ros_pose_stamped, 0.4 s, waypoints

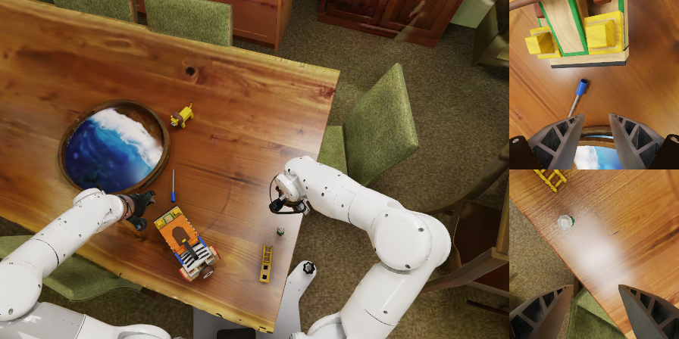R 436 -157 172, 14 0 -99, 79 60 12, 44. L 456 312 135, 35 -20 -92, -45 82 -35, 25. Camera 55 -39 1285, 41 -1 -91, -4 -100 -1
right_pose: {position: {x: 0.4356, y: -0.1569, z: 0.1718}, orientation: {x: 0.448, y: 0.891, z: 0.034, w: 0.063}}
right_gripper: {position: 0.0442}
left_pose: {position: {x: 0.4559, y: 0.3124, z: 0.1352}, orientation: {x: -0.258, y: 0.944, z: -0.147, w: 0.144}}
left_gripper: {position: 0.0248}

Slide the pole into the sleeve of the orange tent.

right_pose: {position: {x: 0.4350, y: -0.1588, z: 0.1708}, orientation: {x: 0.449, y: 0.891, z: 0.032, w: 0.064}}
right_gripper: {position: 0.0441}
left_pose: {position: {x: 0.5537, y: 0.2729, z: 0.0797}, orientation: {x: -0.052, y: 0.989, z: -0.011, w: 0.138}}
left_gripper: {position: 0.0242}
